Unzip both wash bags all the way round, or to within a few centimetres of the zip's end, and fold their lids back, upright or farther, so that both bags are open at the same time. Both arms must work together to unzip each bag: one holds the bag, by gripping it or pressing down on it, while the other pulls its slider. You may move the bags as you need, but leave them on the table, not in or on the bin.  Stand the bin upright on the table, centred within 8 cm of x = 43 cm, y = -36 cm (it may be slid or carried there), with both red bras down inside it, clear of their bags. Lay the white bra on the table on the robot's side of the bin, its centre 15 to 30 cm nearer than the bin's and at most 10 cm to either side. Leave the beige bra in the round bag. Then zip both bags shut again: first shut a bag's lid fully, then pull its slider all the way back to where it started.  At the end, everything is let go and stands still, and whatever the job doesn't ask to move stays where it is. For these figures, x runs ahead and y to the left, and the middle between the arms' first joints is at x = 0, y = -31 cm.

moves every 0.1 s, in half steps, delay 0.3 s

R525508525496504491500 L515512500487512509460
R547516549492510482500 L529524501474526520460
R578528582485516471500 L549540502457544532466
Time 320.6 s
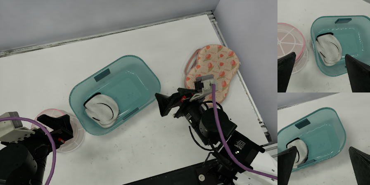C571 R526641305456523587586537534092 L438637279482545588587465536091

R591526597480516464500 L564540502448560541493
R593510606480512464500 L570538499448570542500
R592504608480508464500 L570540493445576544500
R591508606475506467500 L569544489446580542500
R591512606473504468500 L569546489446584540500
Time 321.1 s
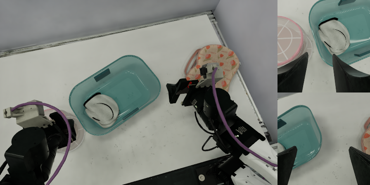C571 R540650318471538588594528519092 L444645281490561579596484524046

R593514606470504472500 L569546487447586536500
R595514605470504474500 L570546485446588534500
R597514605469506478500 L570544485447590530500
R599516604466506479500 L570544485446590525500
R600518602465506483500 L563542481449586520500
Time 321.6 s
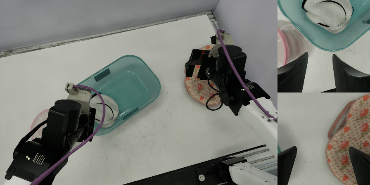C571 R558655338488557581599514505092 L456655281503582557599507484046

R600520600462506486500 L557536479452580517500
R594520586463506491500 L545526476460566511500
R587520574464506495500 L536516478466556506500
R568516548468504496500 L522504479477538502500
R554510532473502499500 L511496482485524500500
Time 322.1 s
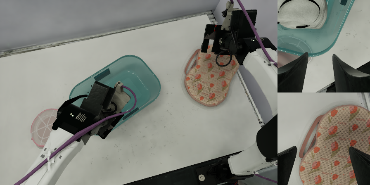C571 R580662363502575566600503493092 L470666282509597522574508433046

R529502507480498499500 L506490483490514499500
R512494493488496499500 L505488487494510499500
R502490486492496498500 L507488489494508499500
R500484492 L507490489494506499500
R500482498 L508490492496504499500
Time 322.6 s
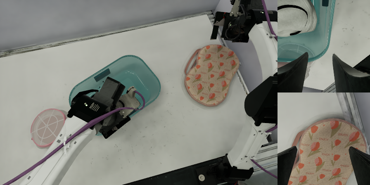C571 R592667375506585553599501487092 L473669281510599510561502421046

R501480502 L506496493
R501480504 L501500494
R500484506
R500494502
R500500500
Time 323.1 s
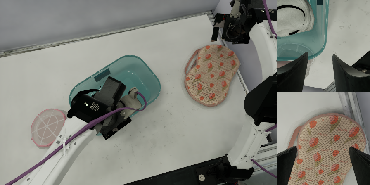C571 R592667373506586550599500488092 L474667279511599509559501419046

hold
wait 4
R505518522 L506536493500492500500
R508536543 L514572485500486500500
R514560574 L513590483500486500500
R519580589 L512588486500488500500
